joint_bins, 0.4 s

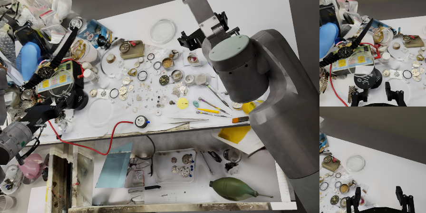R joints -5 20 -5 -125 33 61 -14, 459 -210 148, 79 15 -59, 17 -98 -2, 70. L joints 3 30 5 -126 -43 68 17, 443 205 123, 71 -18 -68, -28 -96 -4, 36. Camera 73 -236 702, 39 25 -89, -22 -91 -36

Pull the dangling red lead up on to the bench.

128 128 128 128 128 128 128 255 82 186 188 130 16 128 190 125
